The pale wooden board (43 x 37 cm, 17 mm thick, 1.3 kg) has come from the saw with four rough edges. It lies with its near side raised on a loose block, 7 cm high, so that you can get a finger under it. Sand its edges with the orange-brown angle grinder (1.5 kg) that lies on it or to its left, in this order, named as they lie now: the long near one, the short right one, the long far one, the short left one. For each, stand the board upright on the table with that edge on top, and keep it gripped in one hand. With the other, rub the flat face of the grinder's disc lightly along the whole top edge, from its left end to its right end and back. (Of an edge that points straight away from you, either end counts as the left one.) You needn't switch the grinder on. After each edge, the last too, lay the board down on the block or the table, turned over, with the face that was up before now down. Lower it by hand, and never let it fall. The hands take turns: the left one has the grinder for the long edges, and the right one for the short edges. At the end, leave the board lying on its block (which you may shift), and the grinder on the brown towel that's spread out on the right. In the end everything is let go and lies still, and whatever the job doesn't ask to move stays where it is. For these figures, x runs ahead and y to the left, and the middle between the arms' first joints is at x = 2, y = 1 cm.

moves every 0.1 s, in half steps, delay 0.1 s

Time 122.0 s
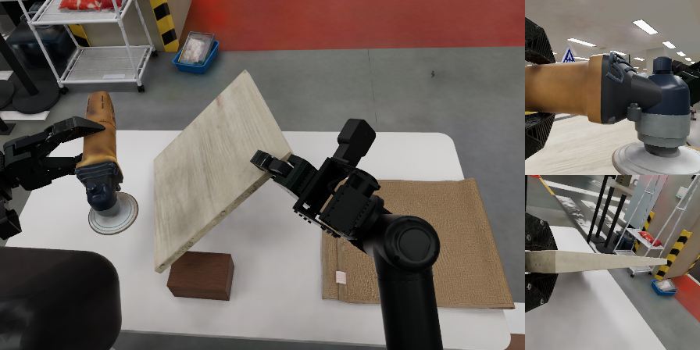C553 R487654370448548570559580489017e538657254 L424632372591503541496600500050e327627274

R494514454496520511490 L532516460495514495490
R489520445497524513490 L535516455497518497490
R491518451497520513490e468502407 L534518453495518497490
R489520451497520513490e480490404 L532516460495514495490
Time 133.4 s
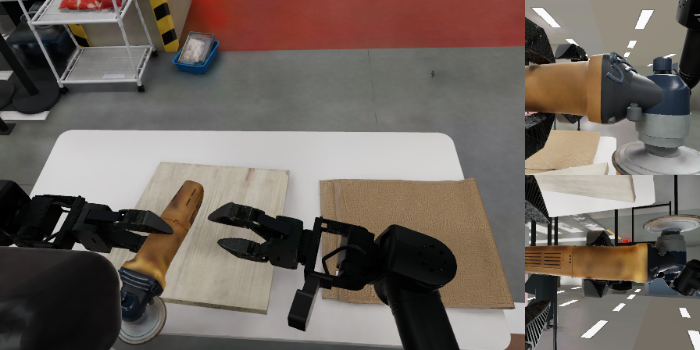C553 R461651335404503527497400501085e548652247 L455651329599503486496600497050e341641284

R447494512
R455494510
R474496504
R478498503
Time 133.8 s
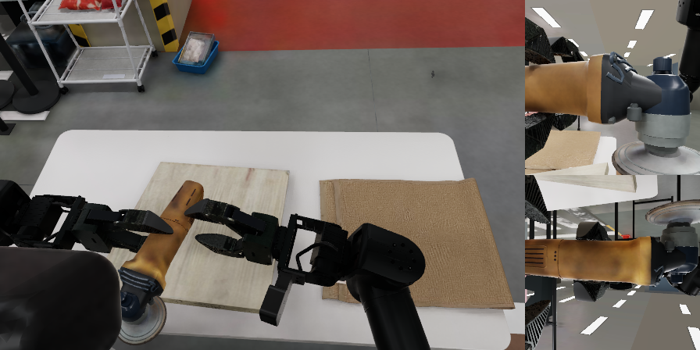C553 R452650337404501527499400500085e542656250 L455651329599503486496600497050e341641284

R477500505
R476498503
R481500504
R482500504
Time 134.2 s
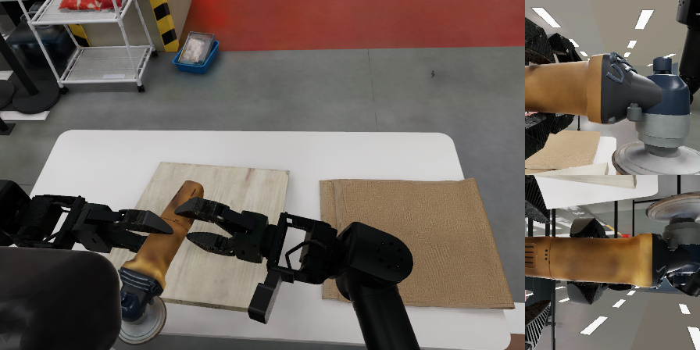C553 R448650338404501527499400500085e540657251 L455651329599503486496600497050e341641284

R484500504
R486500503
R486500503
R490500502
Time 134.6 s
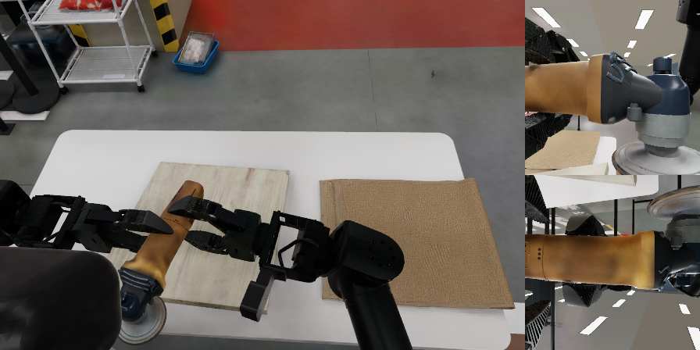C553 R445650339404501527499400500085e538658252 L455651329599503486496600497050e341641284

R494500501500500502460
R498500500500500502460
R500500500500500500460
R500502500500500500460
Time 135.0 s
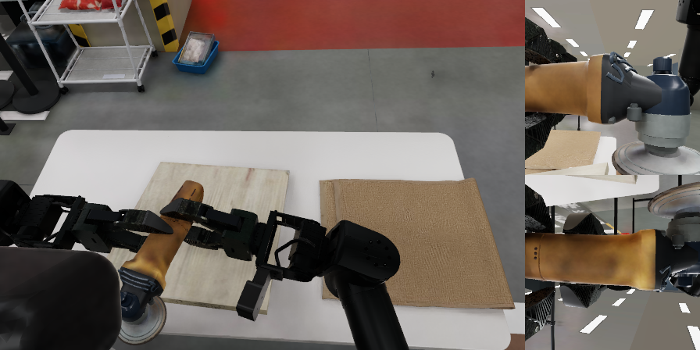C553 R444650339404500527500400500055e537659252 L455650329599503486497600497050e341641284

R500496498500500502460
R500496498500500502460
R500496500500500502460
R500496500
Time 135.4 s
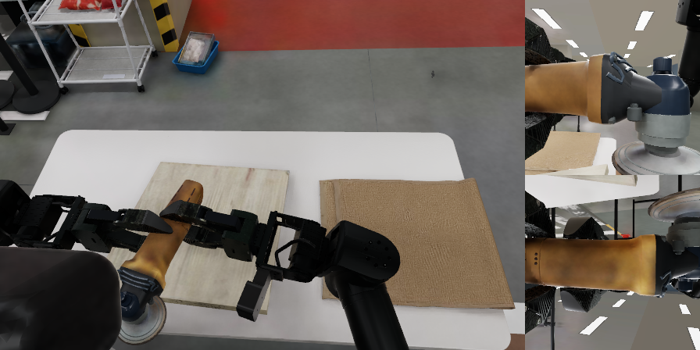C553 R444651339404501527499400500050e537659252 L455650329599503485497600497050e341641284

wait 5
L500502502500500502533
L500502502500500502533
L500504500500500502529
R500494502 L498510500500500502514
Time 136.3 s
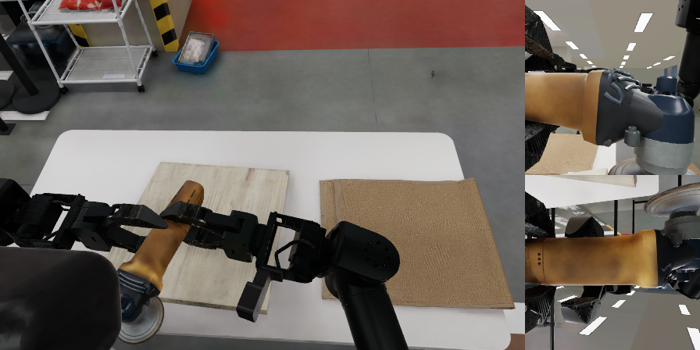C553 R444651339404501527499400500049e537659252 L455649329599502485498600497074e341641284

R500490502 L498510500
R500490500 L498510500
R500492500 L498508500
R500494500 L500506498
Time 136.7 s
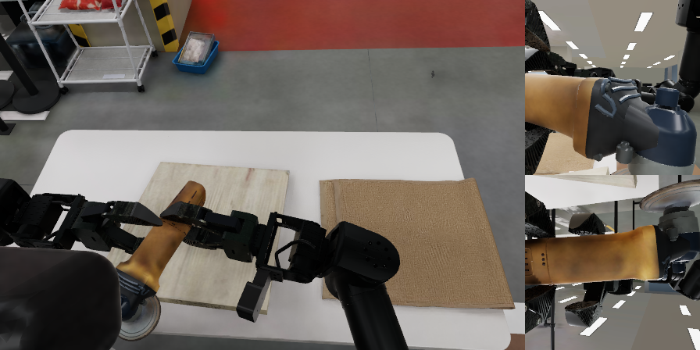C553 R444651339404501527499400500049e537659252 L455649329599502485497600497083e341640284

R500494500 L470504503
R500496500 L440502508
L445502513
L447506510498496502500
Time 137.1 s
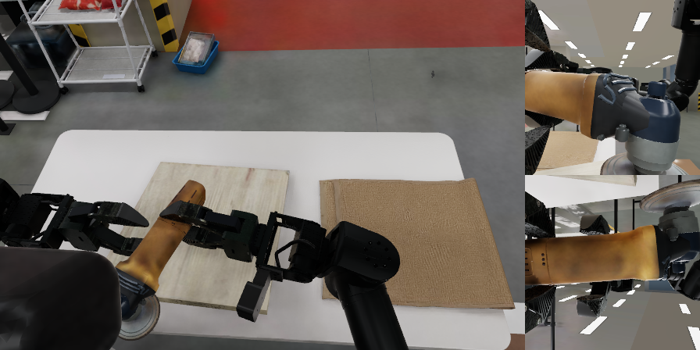C553 R444651339404501527500400500049e537659252 L448650329599502485497600497083e339638283

L436512507496494501500
L427514511496494501500
L452510507
R505484511502506500490 L455514508498494502500e476474487
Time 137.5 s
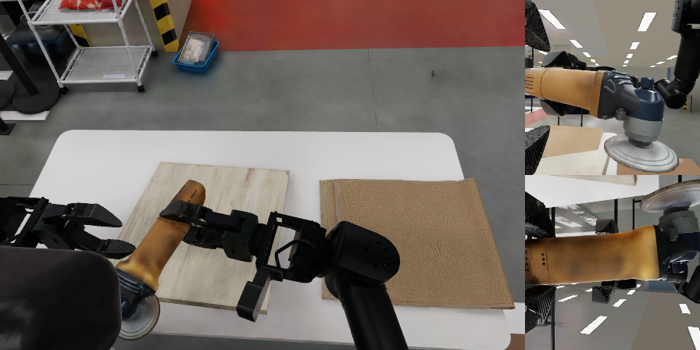C553 R444651339404500527500400500049e537659252 L436652331599503487497600496083e334635280

R507468521502512500490 L441524503496490501500e470470478
R510460526500516500490 L433532501495490503500
R505476513500510500490 L457522500496494501500
R506470517500512500490 L457520502496492501500
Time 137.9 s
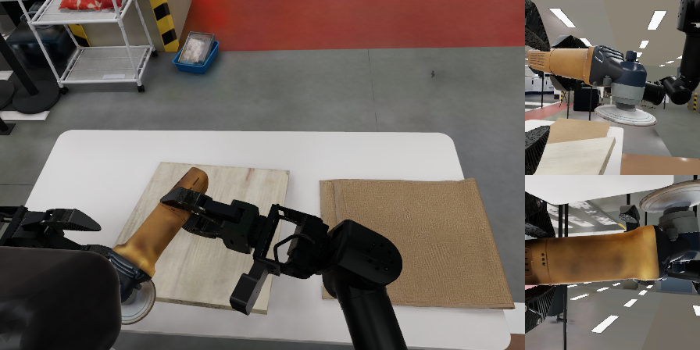C553 R445645343406500535499400499049e536659250 L425656331600504493496600493083e330630276

R511460528500518498490 L445530500494490501500e477472479
R514442536502520502490 L434540501492488502500e475466479
R508464519502512500490 L459528499495492503500
R506468519502512500490 L461530499495492503473
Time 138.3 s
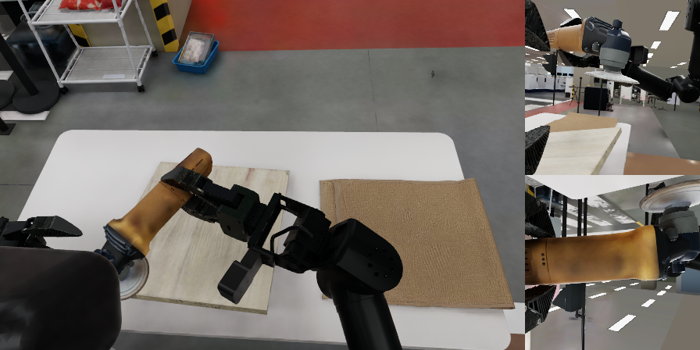C553 R448636349411500545499400498049e534660249 L415662332600504499496599490083e326626273

R511460528500518498490 L447534500494488501473
R515446538502522500490 L436540500492486502478
R509466522502514500490 L459528499496492501491
R507466523502514498490 L461530501496492501500
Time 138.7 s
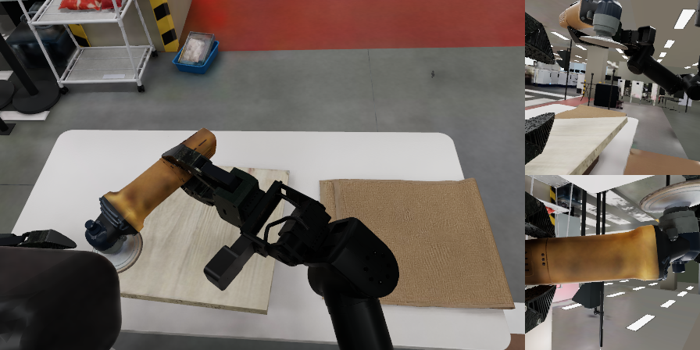C553 R450627354416500555499400498049e531661249 L405668331600505506496599485057e324624270

R512458532502520498490 L451538503494488501500e493486495
R512442536504522499490e494500518 L441548501493486504500e493486495
R506462519504512499490e511496514 L460534497495492503500
R504466519503512497490 L471538500496492501500
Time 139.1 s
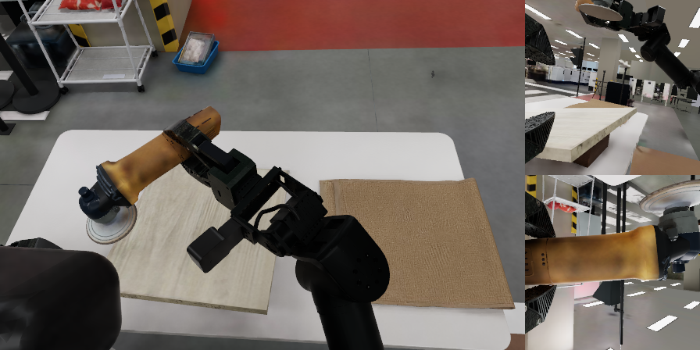C553 R452619360424500565499400498049e528662251 L396675332599507513496598482056e324623269

R509458531501518496490 L466554504496490501500
R515440538504522499490 L464566502492488502500
R505458521504514499490e508494525 L477538505496492501500
R505462521502514500490e515490529 L502538508498496498500
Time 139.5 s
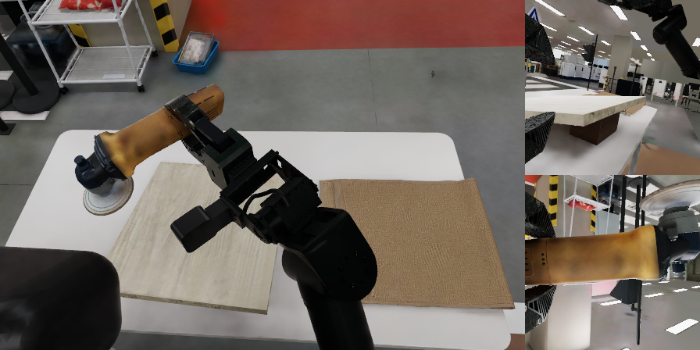C553 R454610366432500573498400497049e525663257 L389686332598509519496597478056e326627269

R509456531503520495490 L519554512
R514440536503522497490 L529566510498496498500
R506458519504512499490 L517536511
R509454521506514499490e509486541 L503510503
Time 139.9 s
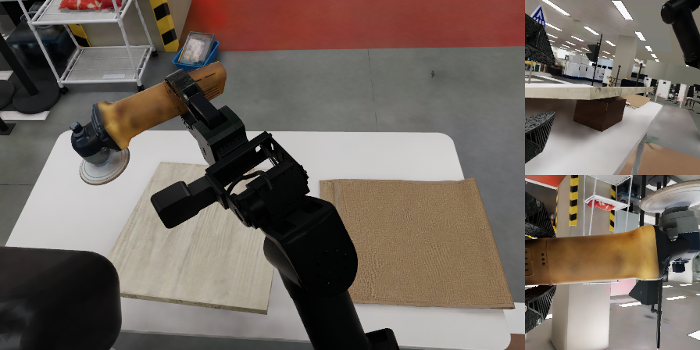C553 R456602372441500581497400498049e524661264 L393696333597508521497597477056e330634271

R514450534503522497490e507480558 L497500505
R516440535505522497490
R504458518504512499490
R508468519502512500490
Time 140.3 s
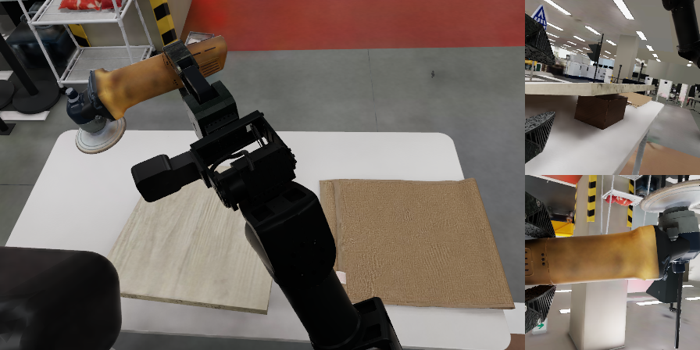C553 R458594377450499587496400497049e523659273 L393697334597508521497597477056e331635271

R516474523502516498490e513478540
R516470523503514497490e524472542
R512474516503512495490
R511478514503512497490
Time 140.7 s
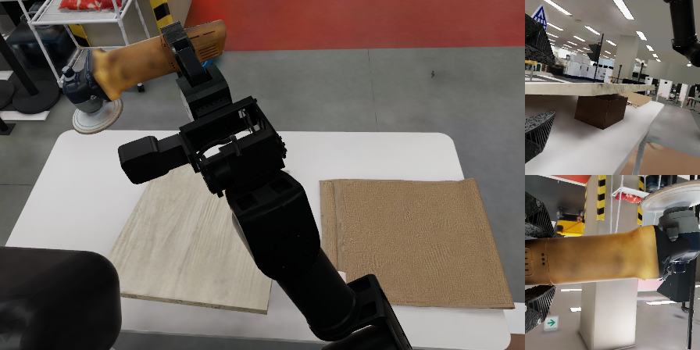C553 R459588380456499590495400497049e524655280 L393697334597508522497597477056e331635271

R514480515504510499490e512482524
R513482513502508500490e520480524
R515482513503510497490
R515480513503510497490
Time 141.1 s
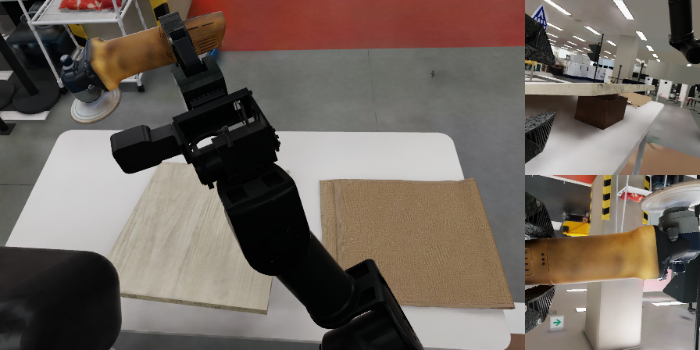C553 R459586382459499591495400497049e525652284 L393697334597508522497597477056e331635271

R515484513502510498490
R514486509504508499490e509488514
R514490507504506499490e514490507
R513492505503506497490
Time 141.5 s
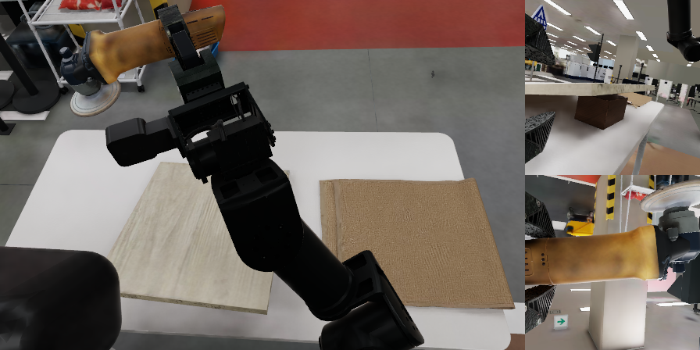C553 R459584383461499592495400497049e525651286 L393697334597508522497597477056e331635271

R515490505504506499490
R515492505502506500490
R515492505502506500490
R511494504
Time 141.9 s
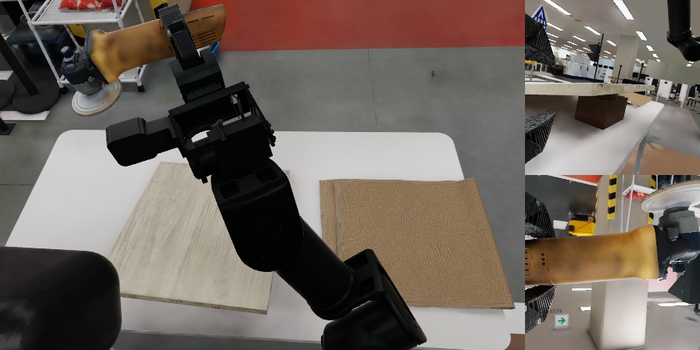C553 R460584383462499593495400497049e526650287 L393697334597508522497597477056e331635271

R509494502
R507496503
R504498501
hold
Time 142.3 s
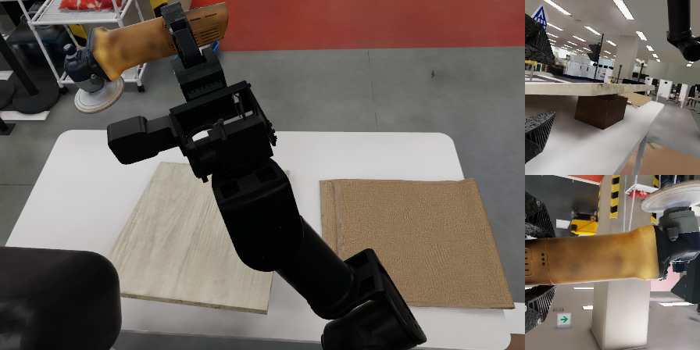C553 R461583384463498593494400496049e526650287 L393697334597508522497597477056e331635271

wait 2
L521502503
L545504508
L558502509
L553502508
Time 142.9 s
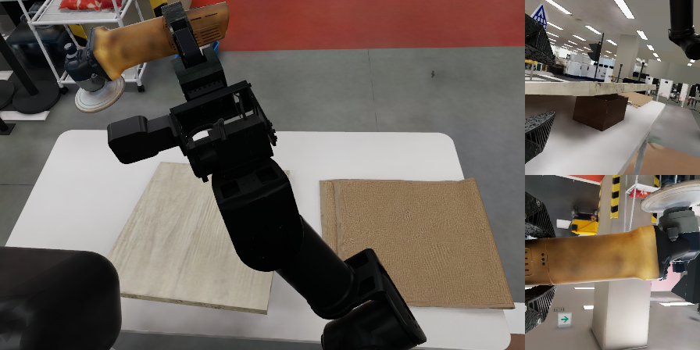C553 R461583384463498593495400496049e526650287 L399698335597509522497597477056e332636271

L545502508
L526500504
L521500503
L521502503
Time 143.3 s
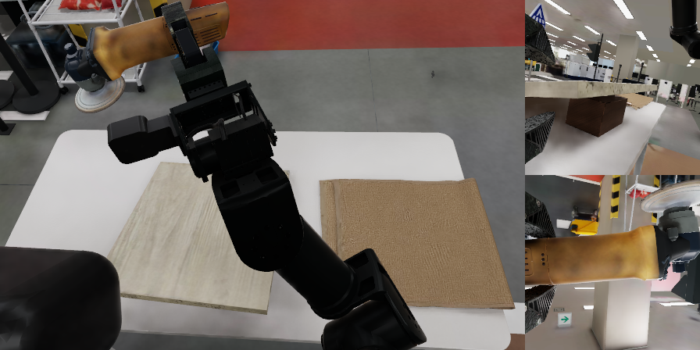C553 R461583384463498593495400496049e526650287 L406698337597508522497597477056e334639271

L523500503
L519500502
L517500502
L515500503
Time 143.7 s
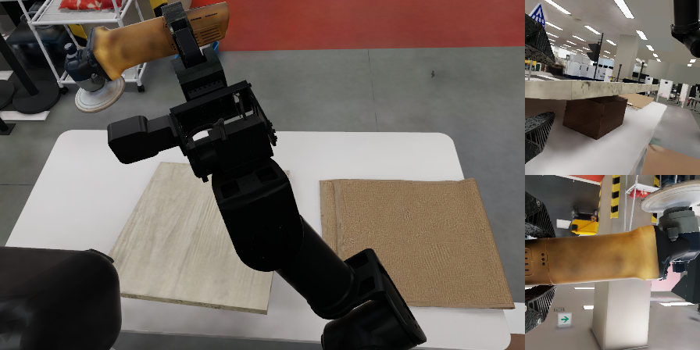C553 R461583384463498593495400496049e526650287 L410698337597508522497597477056e335640271

L515500503
L515500503
L511500502
L504498501500500500460
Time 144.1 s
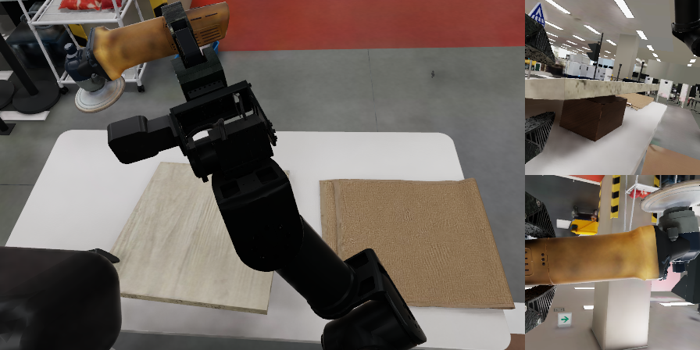C553 R461583384463498593495400496049e526650287 L413699338597508521497597477056e336642271

L500498502500500500460
L500498500500500500460
L500500500500500500472
L500500500500500500484
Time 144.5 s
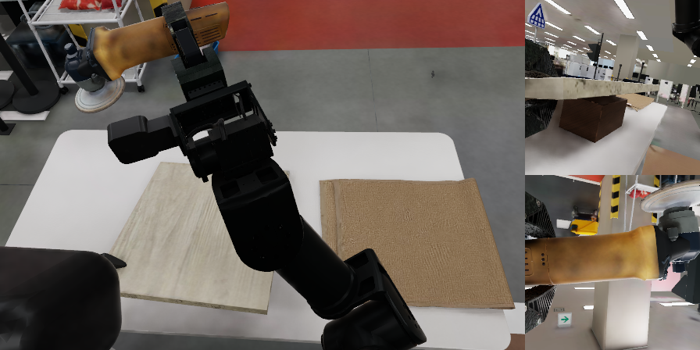C553 R461583384463498593495400496049e526650287 L413699338597508522497597477017e336642271

L500500500500502500485
L500500500500502500485
hold
hold
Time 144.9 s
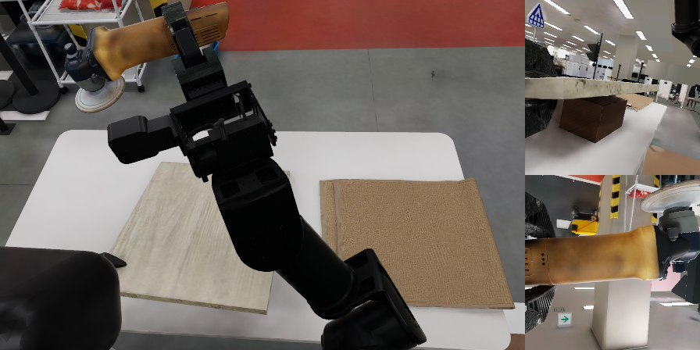C553 R461583384463498593495400496049e526650287 L413699338597508521497597477017e337642271

hold
hold
R498502502 L502472508490500502490
R497504505 L504444516483500506490
R497504505 L500450516489500505490
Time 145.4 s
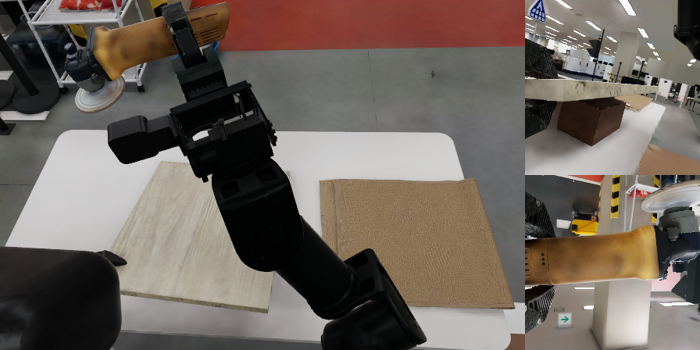C553 R461583384463498593495400496049e526650287 L414695339597511520495596471018e335640271

R497504505e515492503 L504452516488498503490
R495504505e519490504 L510438518482496504490
R493504504500498500490 L513432520482498504490
R493504504 L521436512481496504490
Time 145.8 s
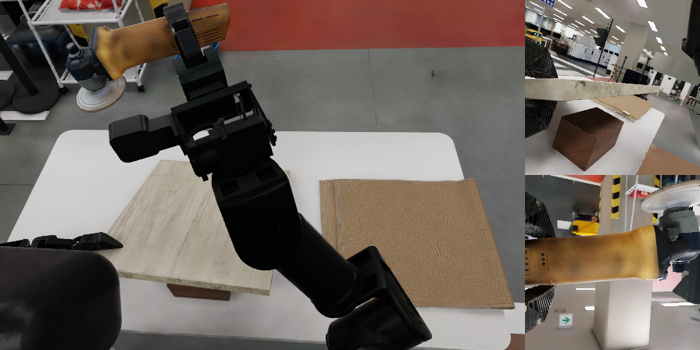C553 R461584385464499593495400497049e528649287 L415684343597516520493591460018e330634270

R495504505 L528434506481492504490
R495506507500498500490 L533436501481492504490
R493506506e515494501 L538438495480490503490
R495508507500498500490e515494501 L544440494480488503490
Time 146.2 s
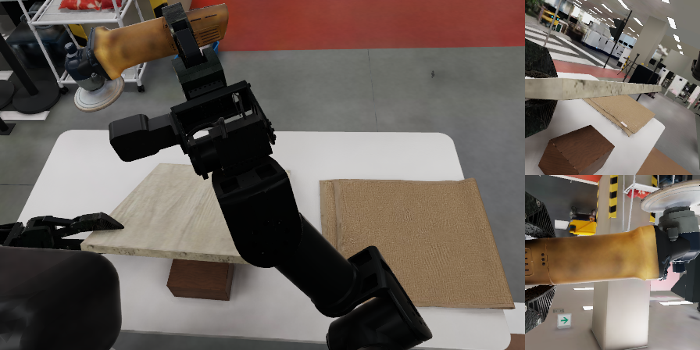C553 R460585385463498593496400497049e528649287 L421670345594523524493584446017e324622269

R495506507 L541446493482490502490
R495504507500498502490 L543446492482488500490
R495506507 L548442493477484499490
R495506505 L540452495484488500490
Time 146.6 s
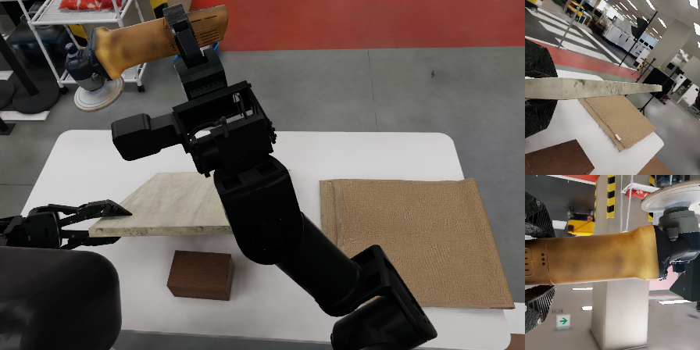C553 R460586387462498592497400497049e529649287 L429659346591528530500575433017e319610268

R495508507500498500490 L540454497484488500490
R494508508500496502490e510496500 L548446501477482497490
R497508507 L536460498485488499490
R498508509 L533460503485488499490
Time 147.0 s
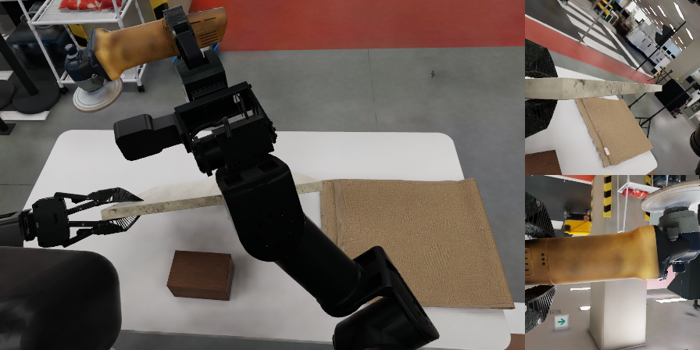C553 R459587388460498592499400497049e530649287 L436650346587532537509564424017e318604268

R492506510500498500490 L540450511476482495490
R492508510498496502490 L541446517476480493490
R492506510 L536448523476480493490
R494506512500498502490 L524452531475482491490
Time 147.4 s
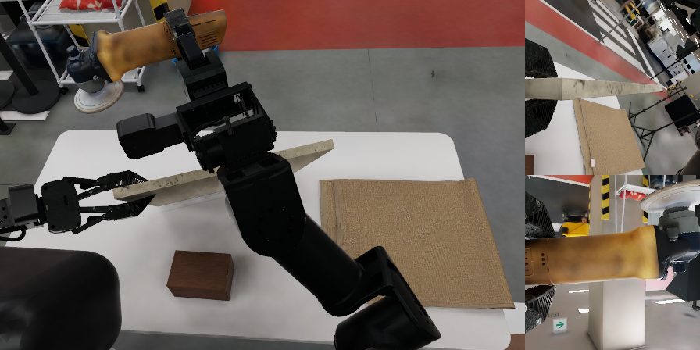C553 R458589390459498591500400498049e530648287 L443642350582536544523550416017e320610271

R495510513500496502490 L515454538475482489490
R494510512 L500460551475484487490
R499510513498498502490 L487464560474488485490
R500506508 L489476543483494489490
